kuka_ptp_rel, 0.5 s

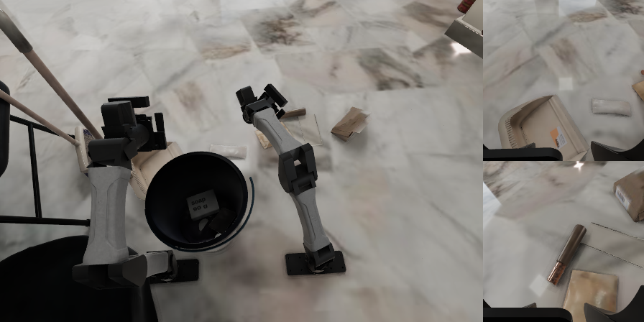R joints 22 138 127 -49 48 67, 558 -137 109, 58 -57 -58, -78 -59 -21, 61. L joints 0 78 96 -59 1 1, 337 250 307, 75 -2 -66, -2 -100 1, 73. Camera -95 -13 951, 47 0 -88, -5 -100 -2

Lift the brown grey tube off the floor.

R: PTP_REL {A1 0.08, A2 5.39, A3 5.85, A4 -0.09, A5 1.83, A6 2.98}
R: GRIP(61.2)
